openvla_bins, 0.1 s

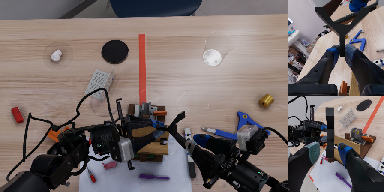R 101 92 614, -74 -50 44, 62 -28 73, 27. L 39 71 657, 98 -19 6, 17 96 24, 8. Camera 814, 0 -33 -94

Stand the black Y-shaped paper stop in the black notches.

123 126 131 128 127 128 76 128 128 128 128 128 128 0
